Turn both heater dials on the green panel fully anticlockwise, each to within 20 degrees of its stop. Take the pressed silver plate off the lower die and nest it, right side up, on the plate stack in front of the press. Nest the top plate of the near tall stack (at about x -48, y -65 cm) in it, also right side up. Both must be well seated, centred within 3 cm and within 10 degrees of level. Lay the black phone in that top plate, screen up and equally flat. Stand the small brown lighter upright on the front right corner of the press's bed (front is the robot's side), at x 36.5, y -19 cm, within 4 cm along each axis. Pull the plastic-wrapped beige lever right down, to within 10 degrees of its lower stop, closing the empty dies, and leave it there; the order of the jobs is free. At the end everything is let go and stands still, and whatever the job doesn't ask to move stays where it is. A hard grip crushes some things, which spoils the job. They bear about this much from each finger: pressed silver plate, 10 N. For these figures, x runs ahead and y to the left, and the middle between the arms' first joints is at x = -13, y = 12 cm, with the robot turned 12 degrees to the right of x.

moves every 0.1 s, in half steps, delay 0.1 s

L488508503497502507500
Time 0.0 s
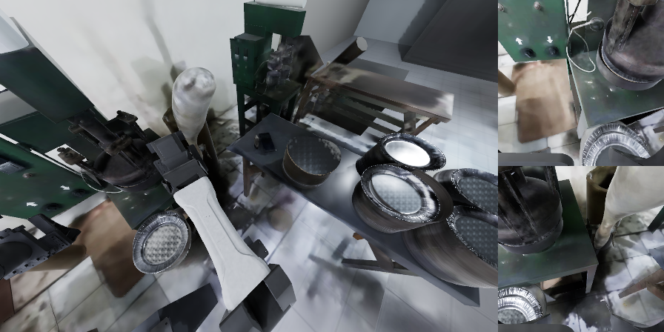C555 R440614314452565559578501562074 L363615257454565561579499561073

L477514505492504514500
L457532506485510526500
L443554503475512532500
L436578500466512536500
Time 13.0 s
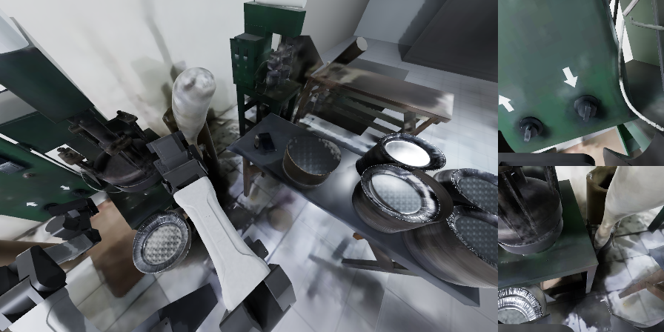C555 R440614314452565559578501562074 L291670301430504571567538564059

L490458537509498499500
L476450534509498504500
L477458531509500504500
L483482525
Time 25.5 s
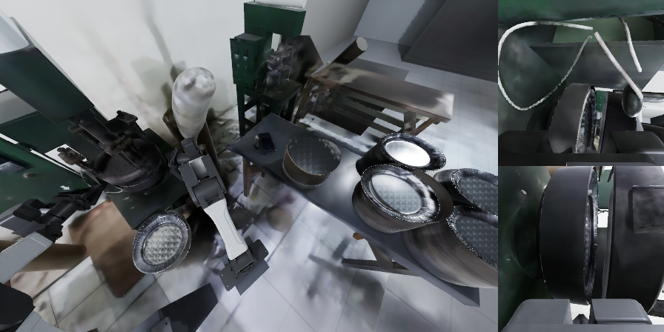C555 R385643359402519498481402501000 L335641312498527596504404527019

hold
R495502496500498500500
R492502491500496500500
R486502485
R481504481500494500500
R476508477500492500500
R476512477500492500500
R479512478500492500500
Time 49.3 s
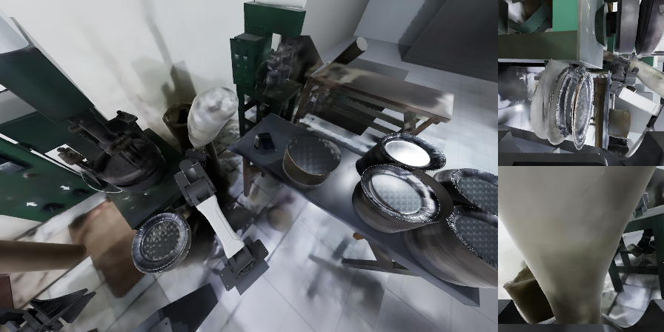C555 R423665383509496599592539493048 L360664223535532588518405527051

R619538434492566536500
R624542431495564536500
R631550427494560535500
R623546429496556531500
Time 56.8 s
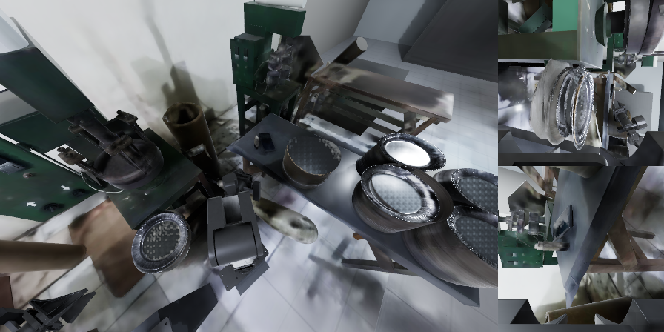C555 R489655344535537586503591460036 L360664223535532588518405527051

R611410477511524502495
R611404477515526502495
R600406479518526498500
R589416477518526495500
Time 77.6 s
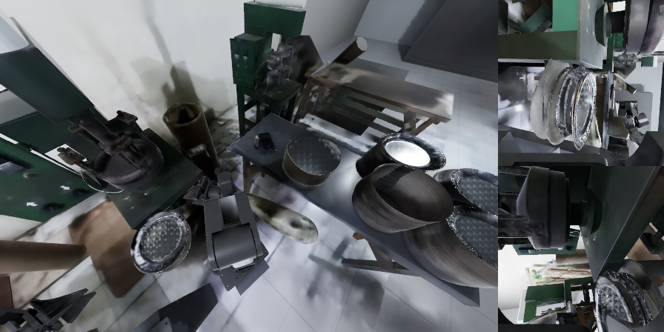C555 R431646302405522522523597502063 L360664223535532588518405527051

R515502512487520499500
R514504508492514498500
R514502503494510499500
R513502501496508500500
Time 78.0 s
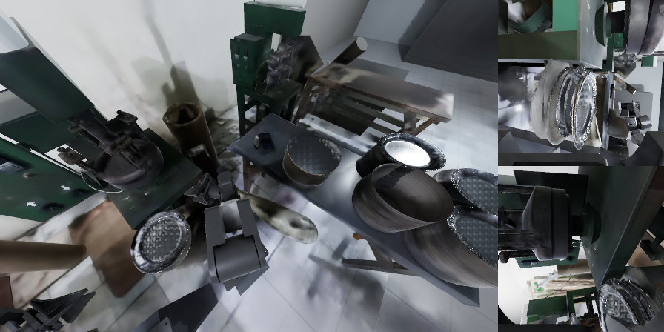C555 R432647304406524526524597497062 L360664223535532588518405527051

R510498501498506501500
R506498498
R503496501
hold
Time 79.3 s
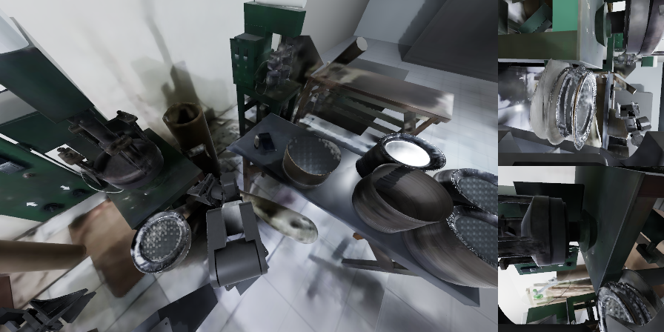C555 R435647307409525532525597498062 L360664223535532588518405527051

R532506626545516474500
R545512639550516466500
R562516650553518460500
R578518661556518453500
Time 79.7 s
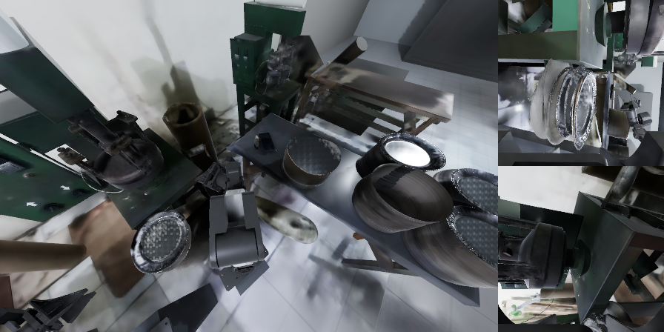C555 R442647328416528547539591514062 L360664223535532588518405527051

R595518665558518447500
R609520665558516442500
R623522661555514437500
R635522654552514432500
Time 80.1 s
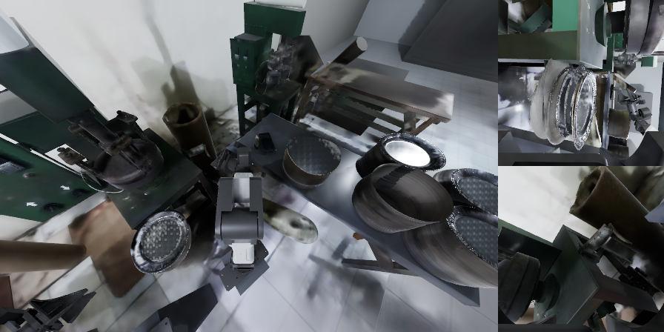C555 R460649353431534564562572529062 L360664223535532588518405527051

R644522641548512430500
R650520630542510428500
R651520615536510430500
R647520601530508431500
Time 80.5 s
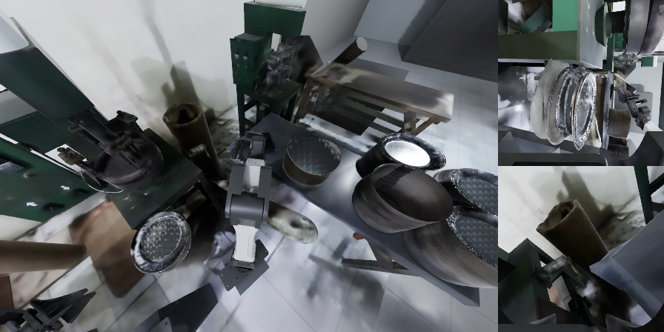C555 R484650374449539577584541535062 L360664223535532588518405527051

R637518586523506436500
R623516571519504443500
R606516556514502451500
R582516543509500461500
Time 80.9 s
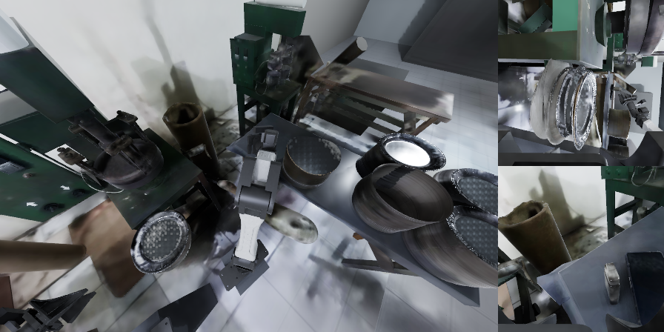C555 R504651384465542583594513533062 L360664223535532588518405527051

R553516531505498471500
R528514522503498482500
R512514516500496488500
R506514513498498494500
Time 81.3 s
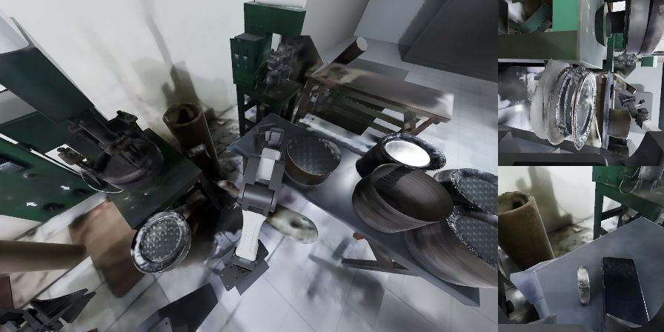C555 R511651386469543585594503533062 L360664223535532588518405527051

R504514514
R503514512
R503514512
R501512509
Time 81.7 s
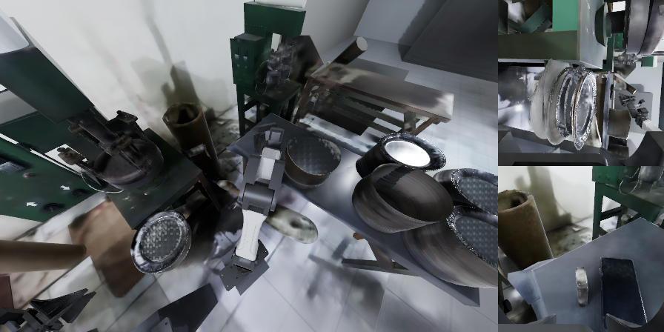C555 R511652387470544585594502533062 L360664223535532588518405527051

R499506506
R498500504
R499498503
hold
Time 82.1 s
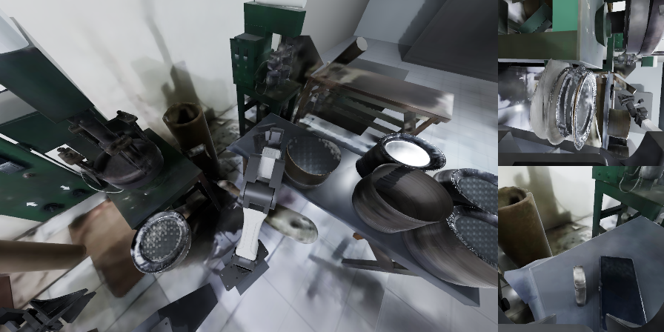C555 R512652388470544584594501533062 L360664223535532588518405527051

hold
R497502499
hold
hold
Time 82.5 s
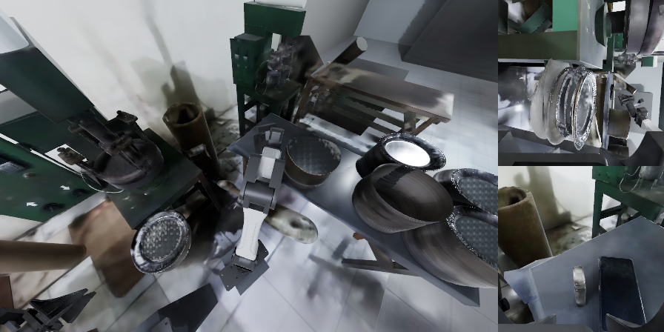C555 R512653388470545584594501533062 L360664223535532588518405527051

hold
R487510525
R477520550
R475530561500500500495
R464534558498500501495
R465528553
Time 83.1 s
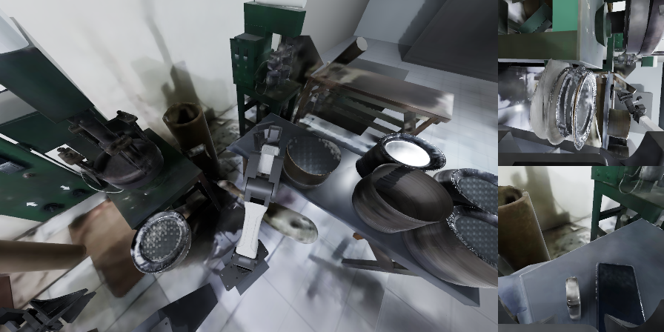C555 R510657397470545584594499534055 L360664223535532588518405527051

R471524551
R483512532499502503496
R488506515
R492502503
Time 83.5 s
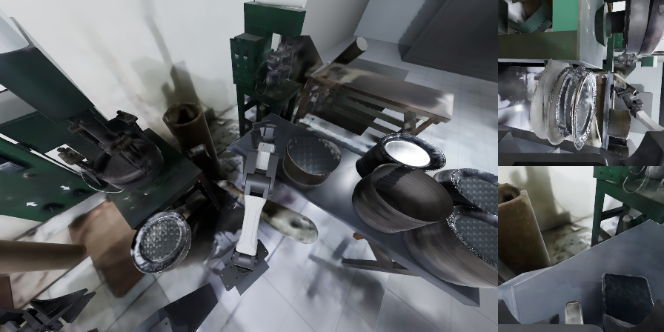C555 R507660403470545584594499534050 L360664223535532588518405527051

R492498503
R491500501
R491500501
R491502501
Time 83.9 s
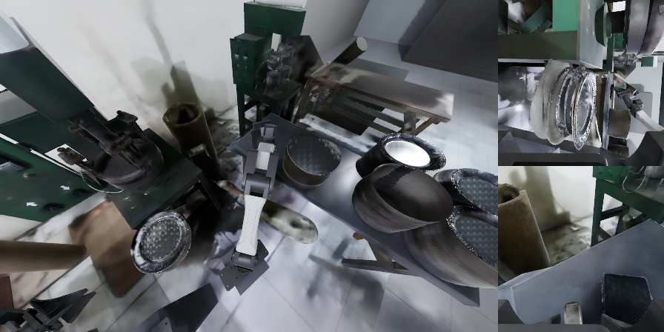C555 R507660403470545584594500533051 L360664223535532588518405527051

R493500500498500501495
R496500500500500500495
R498500501500500500492
R500500500500500500492
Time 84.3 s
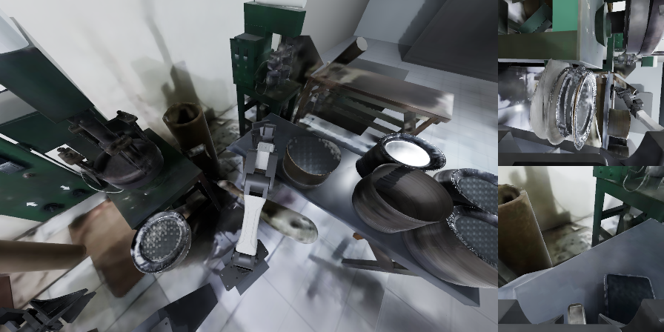C555 R506660403470545584594500533045 L360664223535532588518405527051

R500500500500500500492
R500500500500500500492
R500500500500500500492
R500500500500500500492
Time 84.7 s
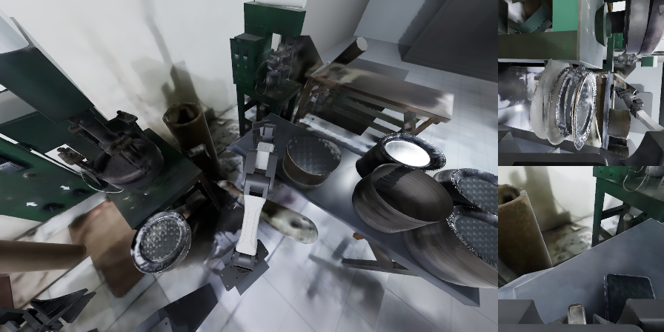C555 R506660403470545584594501533023 L360664223535532588518405527051

R500500500500500500492
R500500500500500500492
R500502500500500500493
R500500500500500500495
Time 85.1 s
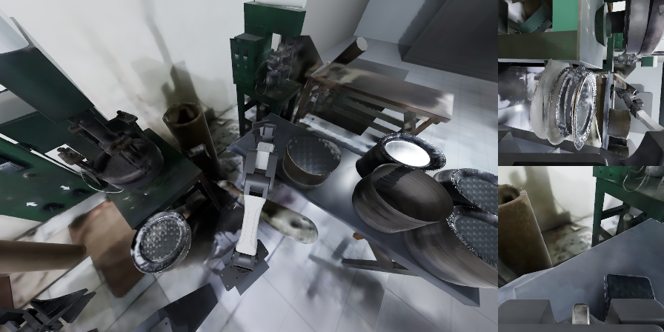C555 R506660403470545584594501533016 L360664223535532588518405527051

R500500500500500500495
R500474500500500500506
R500446500
R501420502
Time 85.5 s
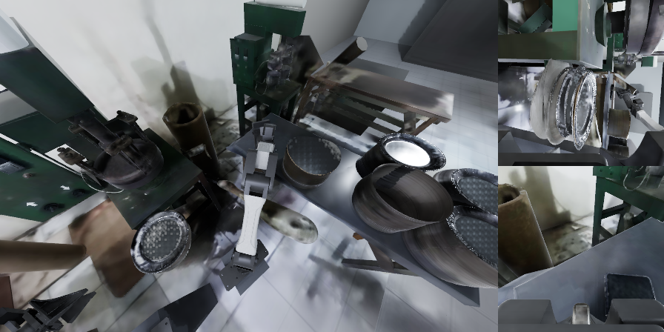C555 R506660403470547583594502533016 L360664223535532588518405527051

R500394504506500498500
R503398508512500497500
R503406508517500497500
R500420504515500498500
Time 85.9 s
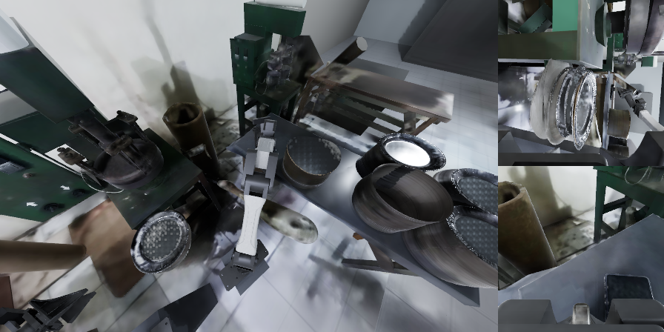C555 R506656403470550581594504533016 L360664223535532588518405527051

R499426503512500497500
R499428503512500497500
R500426504515500498500
R500432504513500499500
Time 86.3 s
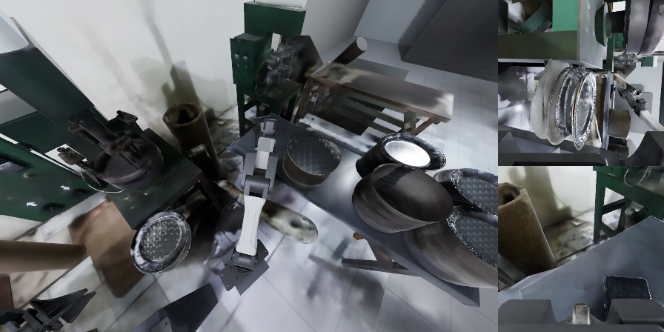C555 R506653403470549582594503533016 L360664223535532588518405527051

R499448503511500498500
R499476503
hold
R500512500
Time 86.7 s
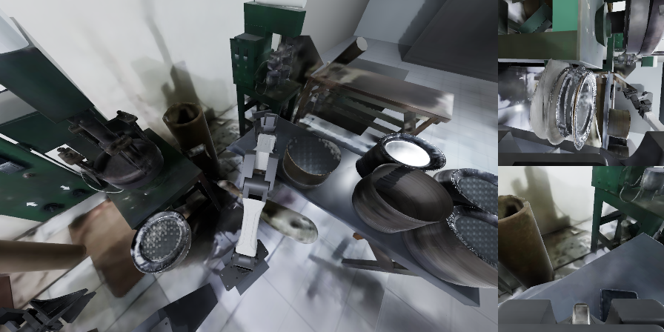C555 R506645403471544585594500533016 L360664223535532588518405527051

R500512500
R500512500
R500514500
R500514500
R499514498
R499514498
R501514497
R501514497
R501514497
R501514497
R501512497
R501512497
R501512497
R501512497
R489514498
R456520497496498500500
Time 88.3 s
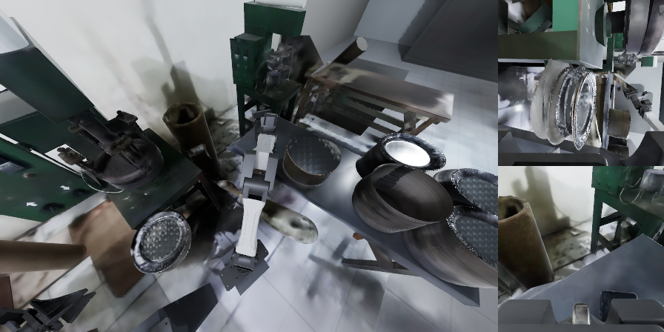C555 R506645404471544585594500533016 L360664223535532588518405527051

R403528493493496500500
R346534484493492500500
R298534469494492499500
R275528448496494500500
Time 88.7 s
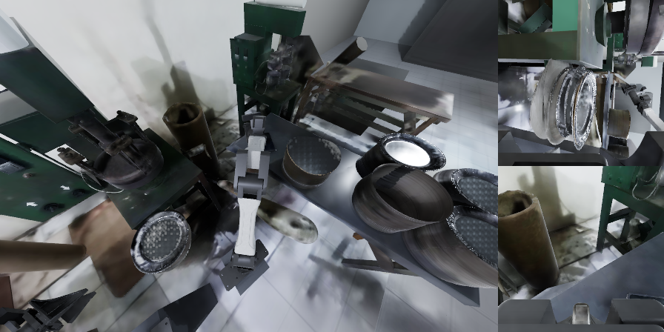C555 R484653402467547582593500538016 L360664223535532588518405527051

R273514426497496499500
R283490407504500500500
R296470394510502501500
R318464383511506502500
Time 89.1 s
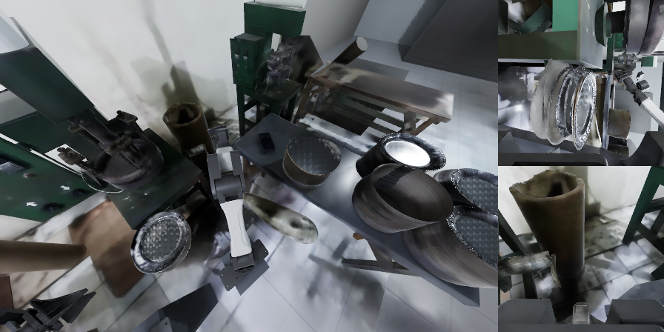C555 R441663386460551576588500547016 L360664223535532588518405527051

R344468376510506505500
R375474380510508505500
R409474394509510506500
R440470420509510506500
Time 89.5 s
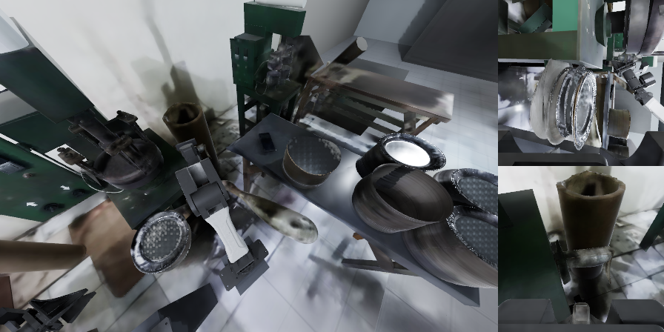C555 R413666363456550575586499551016 L360664223535532588518405527051

R470460453509510506500
R493452485509510506500
R505452504509510506500
R508452509509506506500
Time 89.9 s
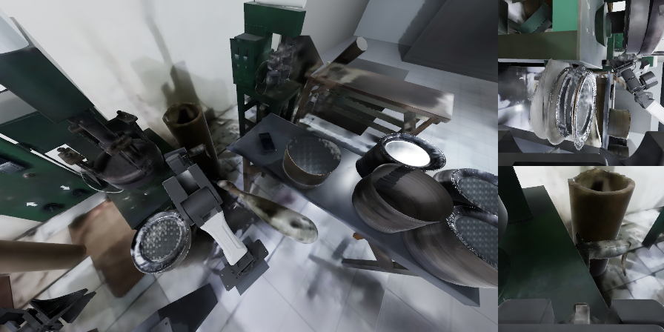C555 R409667356459549577588498548016 L360664223535532588518405527051

R504454507507504507500
R503456505506502506500
R503456505506502506500
R502460506506502506500
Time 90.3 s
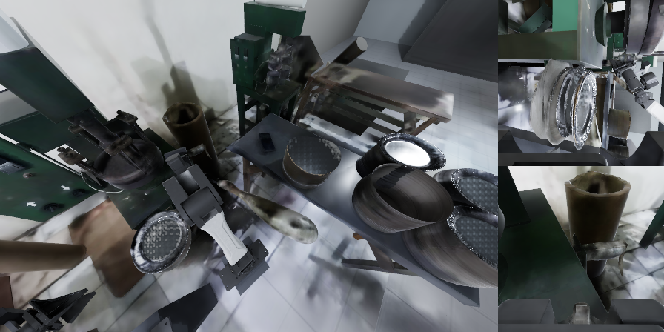C555 R409664357459547578588499547016 L360664223535532588518405527051

R502478503
R503498501
R504506500
R503506501
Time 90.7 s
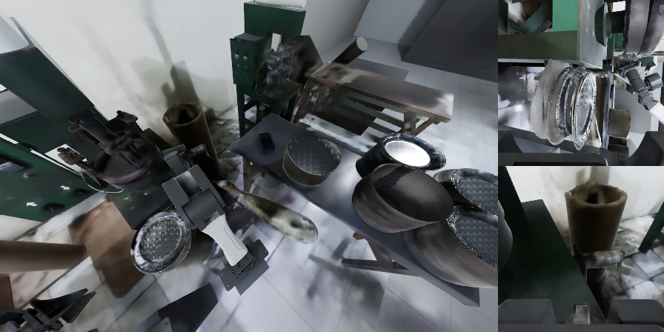C555 R409660357459545579588499547016 L360664223535532588518405527051

R502506499
R500504500
R500504500
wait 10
R500514500
R500524500
R499532498
R502538496
R506548494494500494500
R506550494494500494500
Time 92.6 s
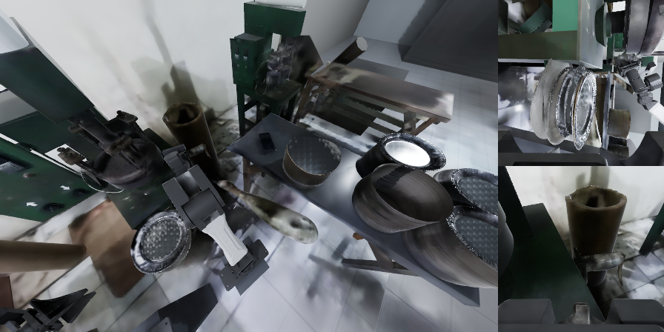C555 R408660357458543580588500547016 L360664223535532588518405527051

R504548495
R504544495
R506544494
R506544494
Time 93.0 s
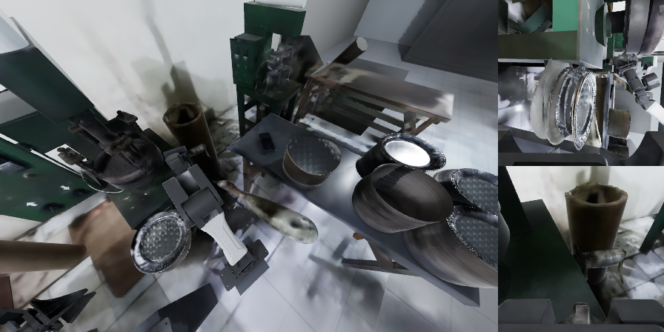C555 R408663357458543580588500547016 L360664223535532588518405527051

R506542494
R506540494
R504534495
R504530495
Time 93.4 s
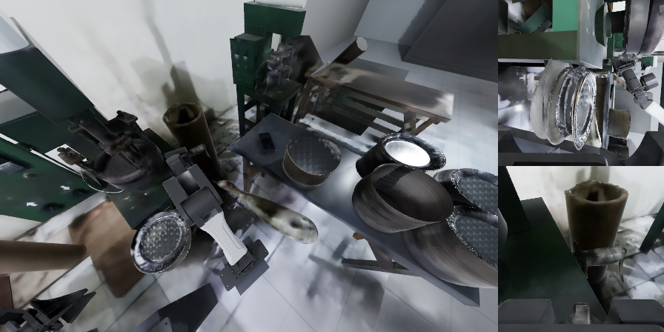C555 R409664357458543580588500547016 L360664223535532588518405527051

R504530495
R504530495
R504528495
R502518496
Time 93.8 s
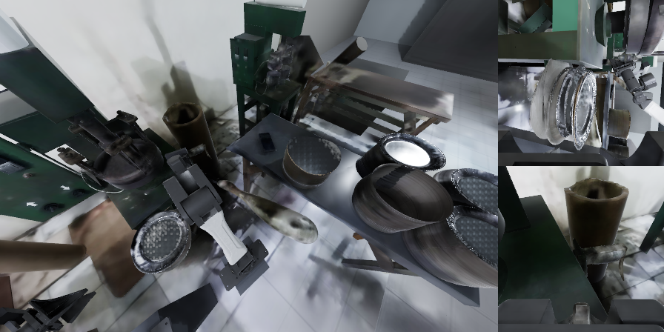C555 R409667357459545579588499547016 L360664223535532588518405527051

R502506499
R502506499
R502506499
R502506499
R502506499
R502506499
R502506499
R502506499
R502506499
R502506499
R501506497
R501506497
R502506499
R502506499
R502504499
R502504499500500500520
R502504499500500500520
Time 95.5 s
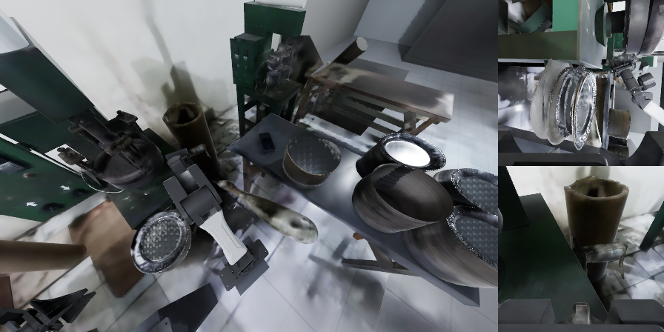C555 R409668357459545579588499547023 L360664223535532588518405527051

R500498500500500500512
R494474506505500504500
R492464510506500506500
R492466510506500506500
